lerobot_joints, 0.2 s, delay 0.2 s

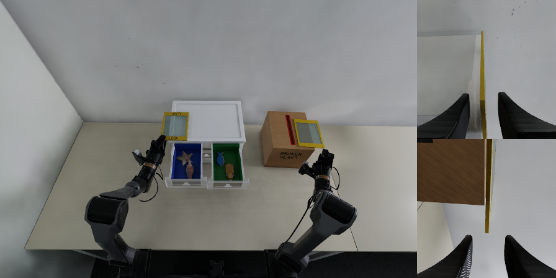R joints -36 106 -41 -18 -58 -82, 418 -522 196, 94 -34 -8, 8 -1 100, 28. L joints -8 99 -39 9 -55 -94, 456 207 238, 97 -26 -1, 0 -1 100, 25. Camera -100 12 1055, 57 -1 -82, 1 -100 2
{"right_j1.pos": -35.5, "right_j2.pos": 106.5, "right_j3.pos": -40.5, "right_j4.pos": -18.3, "right_j5.pos": -58.4, "right_j6.pos": -82.3, "right_grip.pos": 28, "left_j1.pos": -7.9, "left_j2.pos": 99.1, "left_j3.pos": -39.3, "left_j4.pos": 8.8, "left_j5.pos": -55.3, "left_j6.pos": -93.6, "left_grip.pos": 25}

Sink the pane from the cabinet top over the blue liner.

{"right_j1.pos": -35.5, "right_j2.pos": 106.5, "right_j3.pos": -40.5, "right_j4.pos": -18.3, "right_j5.pos": -58.4, "right_j6.pos": -82.3, "right_grip.pos": 27, "left_j1.pos": -7.7, "left_j2.pos": 99.9, "left_j3.pos": -40.9, "left_j4.pos": 9.1, "left_j5.pos": -54.3, "left_j6.pos": -94.3, "left_grip.pos": 25}
